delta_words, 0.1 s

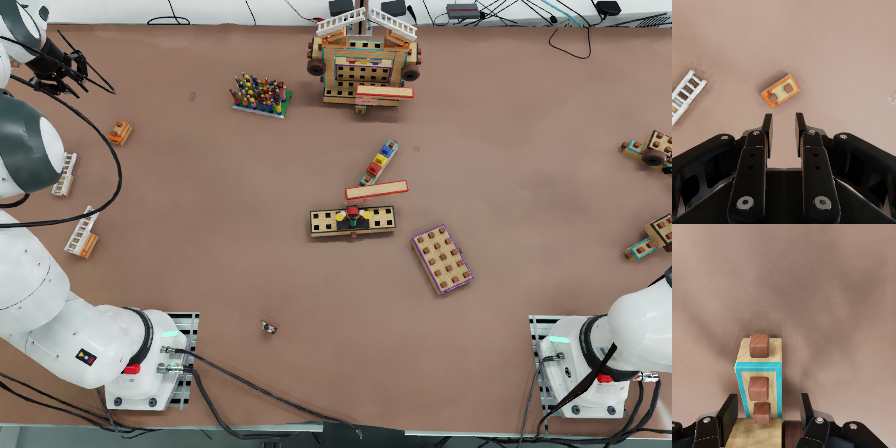R 921 1010 526, -44 86 26, -52 -1 -86, 56. L -643 834 639, 0 100 8, 77 -5 63, 23. Camera 1044, -1 95 33, 100 1 0

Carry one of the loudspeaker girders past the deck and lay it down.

R right 4 down 9 away 2 tipright 1 close 1 L open 1
